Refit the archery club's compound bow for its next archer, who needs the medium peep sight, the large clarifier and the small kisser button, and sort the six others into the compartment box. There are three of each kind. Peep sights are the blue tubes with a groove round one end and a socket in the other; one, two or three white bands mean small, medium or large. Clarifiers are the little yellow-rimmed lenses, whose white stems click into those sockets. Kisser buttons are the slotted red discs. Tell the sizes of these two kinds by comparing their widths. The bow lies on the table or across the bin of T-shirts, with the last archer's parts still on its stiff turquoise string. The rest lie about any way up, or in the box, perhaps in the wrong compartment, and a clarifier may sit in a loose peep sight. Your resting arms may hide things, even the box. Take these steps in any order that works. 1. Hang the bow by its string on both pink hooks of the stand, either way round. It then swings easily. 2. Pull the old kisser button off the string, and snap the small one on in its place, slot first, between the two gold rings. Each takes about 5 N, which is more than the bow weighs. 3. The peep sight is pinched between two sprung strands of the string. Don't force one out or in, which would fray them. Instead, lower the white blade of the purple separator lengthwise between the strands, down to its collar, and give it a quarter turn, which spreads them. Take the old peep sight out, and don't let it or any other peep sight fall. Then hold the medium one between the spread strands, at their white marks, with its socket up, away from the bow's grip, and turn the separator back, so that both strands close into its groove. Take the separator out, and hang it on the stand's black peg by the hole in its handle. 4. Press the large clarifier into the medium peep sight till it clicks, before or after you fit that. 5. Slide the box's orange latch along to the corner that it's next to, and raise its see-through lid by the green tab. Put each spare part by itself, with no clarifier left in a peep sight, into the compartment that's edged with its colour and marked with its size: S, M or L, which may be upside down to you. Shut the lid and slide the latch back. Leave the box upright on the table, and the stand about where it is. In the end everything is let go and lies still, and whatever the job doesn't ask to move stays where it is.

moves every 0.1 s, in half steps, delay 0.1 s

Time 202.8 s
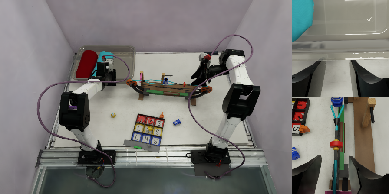C559 R558684383408537509513509599043 L441718407503570571600499496021

L496456452490500501479
L503450456486504502500
L508444468486506502500
L520442495490508501500
L531450510492510500500
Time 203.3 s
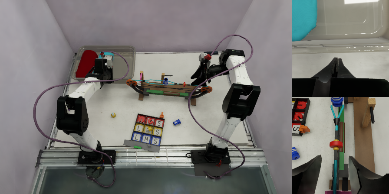C559 R558684383408537509513509599043 L443706407505568573600499494000

L539466521492512500500
L547486530487514501500
L550506530484514504500
L550510528484516504500
L554508526486516502500
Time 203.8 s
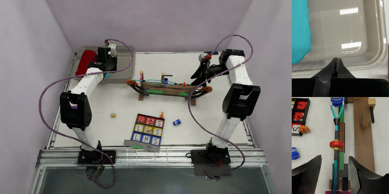C559 R558684383408537509513509599043 L452696419511564576599499487000

L555504531489516502500
L561510534490516501500
L566520534490516504500
L573534536490518504500
L580540537491518502500
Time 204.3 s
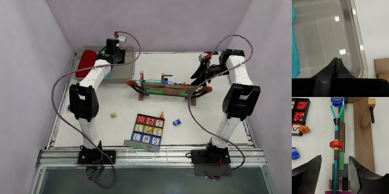C559 R558684383408537509513509599043 L465692431519560578597499477000

L582550536491518502500
L581556532491518502500
L572558526493516501500
L566556521494516503500
L553548514494514503500
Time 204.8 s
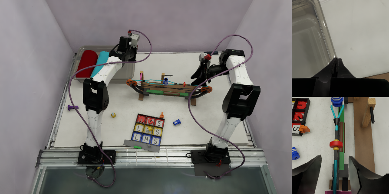C559 R558684383408537509513509599043 L482700440527559576594499467000

L546536512496512501500
L528524504496508501500
L513516496496504501500
L503520494
L499528496496502501500
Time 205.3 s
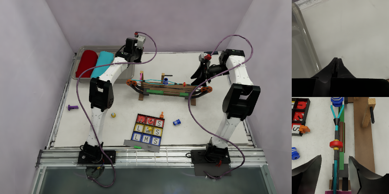C559 R558684383408537509513509599043 L488703443531558575593499463000

L499546496
L499564493494502503500
L495580486490500504500
L494586481486500505500
L492574480486500505500
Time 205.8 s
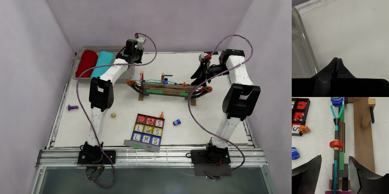C559 R558684383408537509513509599043 L488707444531556577593499463000

L494564481486500505500
L492558480486500505500
L492554480486500505500
L491552478486500505500
L491552478486500505500
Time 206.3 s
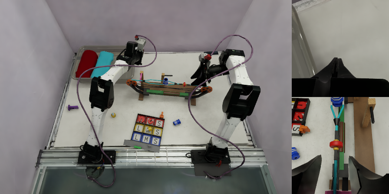C559 R558684383408537509513509599043 L488709444532555577593499463000

L491552478484500506500
L491548478484500506500
L492544480486500505500
L492536480487500504500
L494526484490500504500
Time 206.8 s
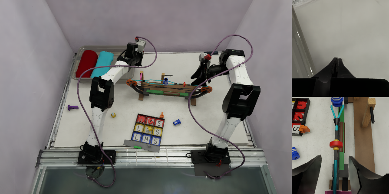C559 R558684383408537509513509599043 L488714443531559575593499463000

L496512490494500503500
hold
hold
L500494503
L500494503
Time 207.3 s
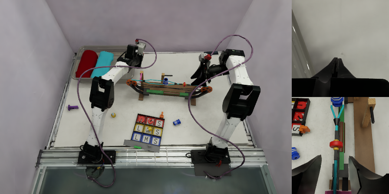C559 R558684383408537509513509599043 L487716441530562573593499463000

L500494503
L500494503
L500494503
L501494501
L501494501
L500494503
L491494505
L483494508
L477494508
L476494506
L470494506
L464494506
L463488507
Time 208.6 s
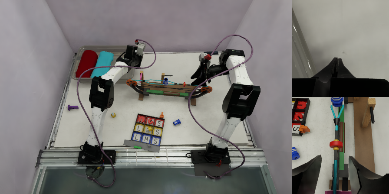C559 R558684383408537509513509599043 L487717441532562572592499461000

L457486507
L450486505
L447486505501494501500
L442488505501492504500
L437488506501490504500
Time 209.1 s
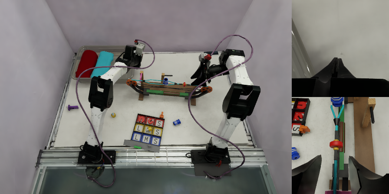C559 R558684383408537509513509599043 L487717441536560571591497458000

L440490506501490504500
L443490506500490506500
L445492505500490506500
L447492505500490506500
L447492505500490506500
